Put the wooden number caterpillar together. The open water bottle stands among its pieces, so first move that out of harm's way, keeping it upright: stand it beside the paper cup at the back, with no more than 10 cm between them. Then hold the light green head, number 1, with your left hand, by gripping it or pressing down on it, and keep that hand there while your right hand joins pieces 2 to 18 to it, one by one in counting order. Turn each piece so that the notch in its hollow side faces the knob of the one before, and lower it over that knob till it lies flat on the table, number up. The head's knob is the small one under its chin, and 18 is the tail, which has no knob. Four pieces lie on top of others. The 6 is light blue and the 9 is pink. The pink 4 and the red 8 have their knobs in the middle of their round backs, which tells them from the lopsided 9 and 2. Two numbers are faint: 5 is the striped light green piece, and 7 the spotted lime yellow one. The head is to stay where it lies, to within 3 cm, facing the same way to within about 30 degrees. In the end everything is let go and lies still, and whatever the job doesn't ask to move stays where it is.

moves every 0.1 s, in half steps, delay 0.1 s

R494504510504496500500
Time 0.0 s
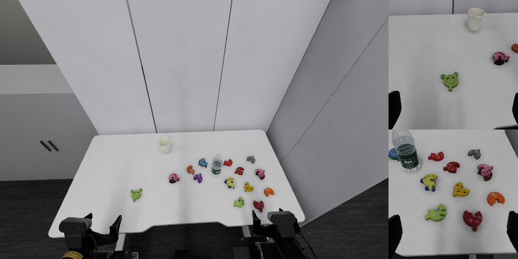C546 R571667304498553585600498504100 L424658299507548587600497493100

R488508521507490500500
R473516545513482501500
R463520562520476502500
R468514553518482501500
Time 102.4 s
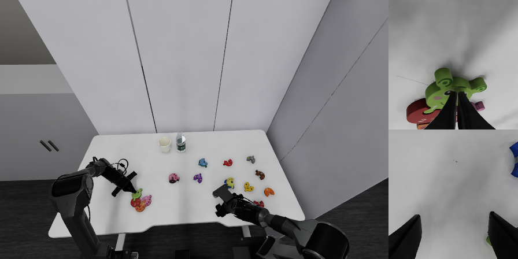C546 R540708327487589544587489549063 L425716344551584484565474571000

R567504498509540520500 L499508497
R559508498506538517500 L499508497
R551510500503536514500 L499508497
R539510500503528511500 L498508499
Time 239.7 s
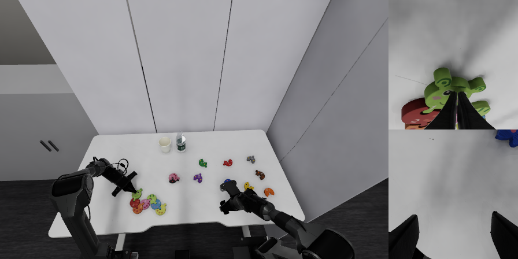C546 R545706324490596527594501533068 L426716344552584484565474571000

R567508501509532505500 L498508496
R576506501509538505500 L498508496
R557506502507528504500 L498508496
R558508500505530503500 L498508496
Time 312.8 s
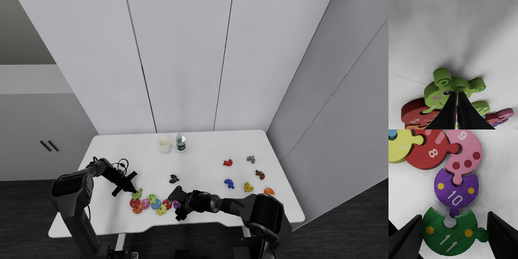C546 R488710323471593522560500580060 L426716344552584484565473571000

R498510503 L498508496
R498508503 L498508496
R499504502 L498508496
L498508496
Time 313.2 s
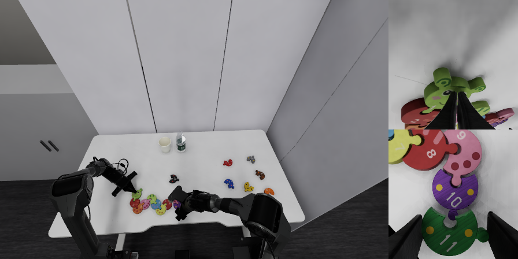C546 R488711323471593522560500580060 L426716344552584484565473571000

L498508496
L498508496
R500502500 L498508496
R501502503 L498508496
R502504504 L498508496
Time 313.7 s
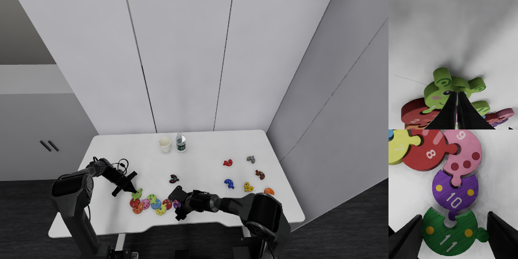C546 R488712324471593522561501579060 L426716344552584484565473571000

R502506504 L498508496
R502508501 L498508496
R502510501 L498508496
R502508501 L498508496
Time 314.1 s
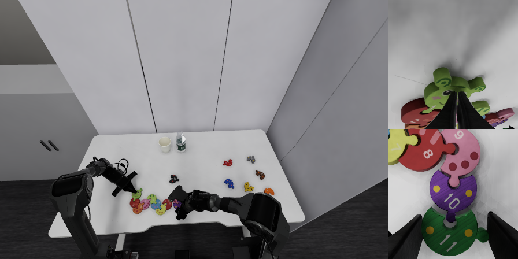C546 R488713324471593522561501579060 L426716344552584484565473571000

R502504501 L498508496
L498508496
L498508496
L498508496
L498508496
L498506496
L498508496
R500502500 L498508496
R500504500 L498508496
R500508500 L498508496
R500510500 L498508496
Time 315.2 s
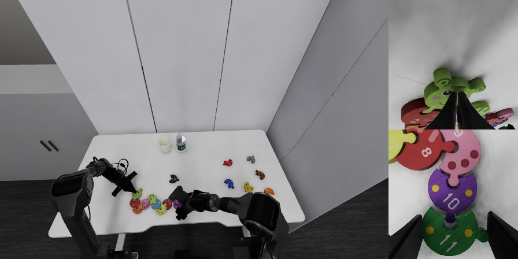C546 R489714324471593522561501579060 L426716344552584484565473571000

R500508500 L498508496
R500506500 L498508496
R499504502 L498508496
R499506502 L498508496
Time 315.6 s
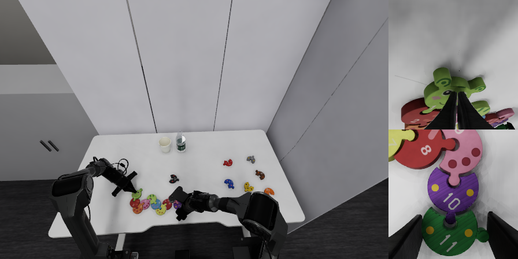C546 R489715324471593521561501579060 L426716344552584484565473571000

R500506500 L498508496
R500506500 L498508496
R502508501 L498508496
R502510501 L498508496
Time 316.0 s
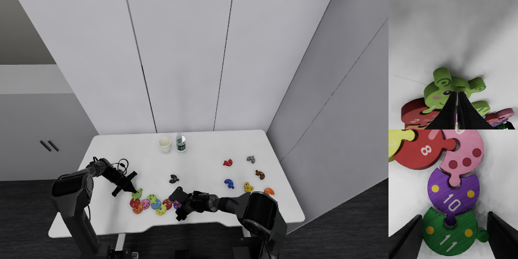C546 R488715324470593521561501580060 L426716344552584484565473571000

R503510499 L498508496
R502506501 L498508496
L498508496
L498508496
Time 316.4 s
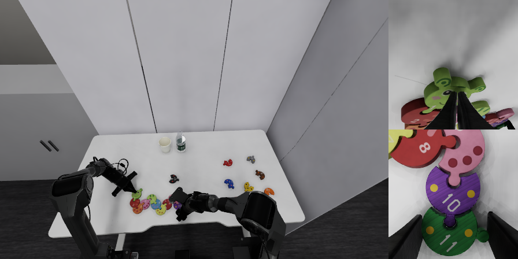C546 R489717324470593521560501580059 L426716344552584484565473571000

L498508496
L498508496
L498508496
L498508496
L498508496
R500502500 L498508496
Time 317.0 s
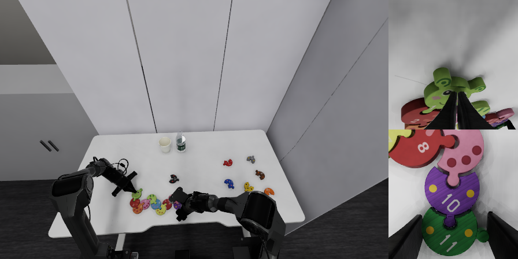C546 R489717324471593521561501579059 L426716344552584484565473571000

R500506500501500503490 L498508496
R500506500502500504490 L498508496
R500506500504500505490 L498508496
R500502500502500504514 L498508496
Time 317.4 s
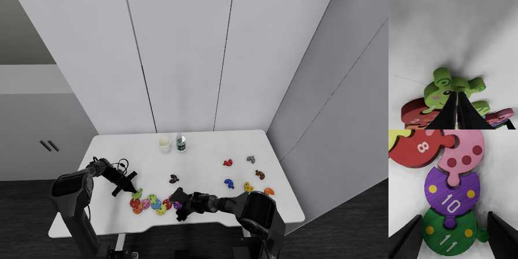C546 R489717324470593522561501579059 L426716344552584484565473571000

R499500497502500501508 L498508496
R499500497 L498508496
L498508496
L498508496
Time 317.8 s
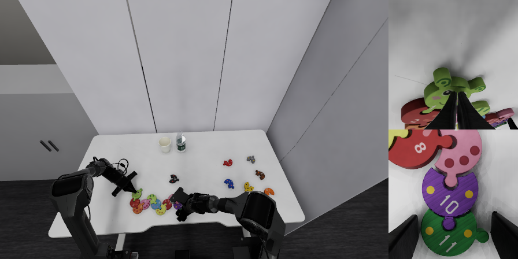C546 R489718325469592523561501579068 L426716344552584484565473571000

L498508496
L498508496
R501492498501500503500 L498508496
R500482500 L498508496
R498466499505500508500 L498506496
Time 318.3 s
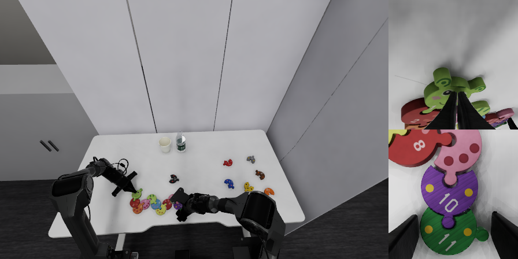C546 R489718324469592523561501579068 L426716344552584484565473571000

R497454501507500511500 L498508496
R492454516506498506500 L498508496
R486458536505496499500 L498508496
R478460557503492490500 L498508496
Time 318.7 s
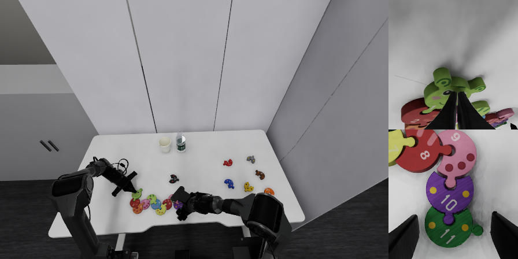C546 R489712325466590526560500580068 L426716344552584484565473571000

R474462575500492484500 L498508496
R479472571499492483500 L498508496
R480484572494490483500 L498508496
R481492575492488481500 L498508496
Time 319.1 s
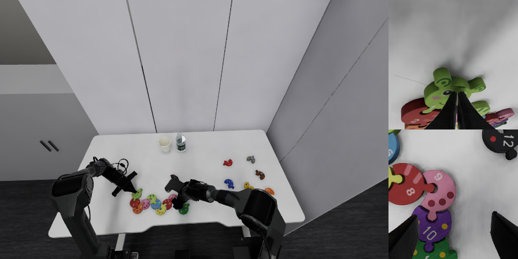C546 R484707336471592526556495582068 L426716344552584484565473571000

R482496569490488485500 L498508496
R482500566489486487500 L498508496
R481504563488484488500 L498508496
R481504559487484490500 L498508496
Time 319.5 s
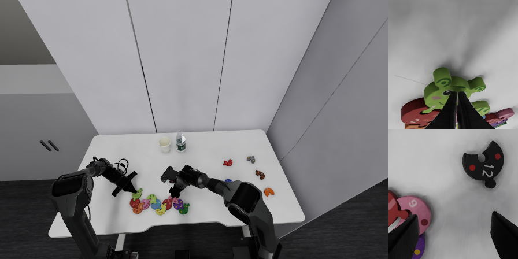C546 R480707348477595520550494586068 L426716344552584484565473571000

R490502536491490492500 L498508496
R493502528491490495500 L498508496
R492502525492490498500 L498508496
R491502527494490499500 L498508496
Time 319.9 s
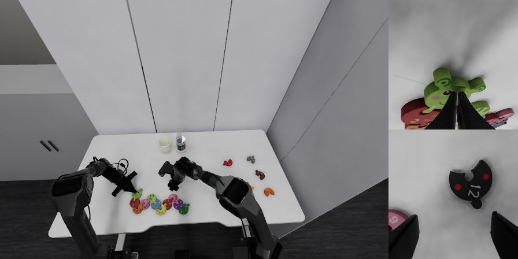C546 R478709355480597514544496590068 L426716344552584484565473571000

R492502525494492499500 L498508496
R494500522494492499500 L498508496
R496498514496494500500 L498508496
R497498512496496500500 L498508496
